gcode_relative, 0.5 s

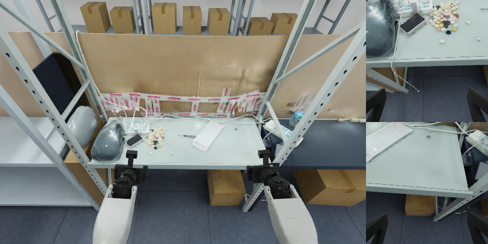R 601 -288 216, 79 -7 -60, 2 -99 14, 89. L 597 282 207, 78 8 -62, 0 -99 -14, 89. Base. Camera 161 62 944, 71 -1 -71, 0 -100 1

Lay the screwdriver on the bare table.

M100 (base) 24.5 1.1 0.0
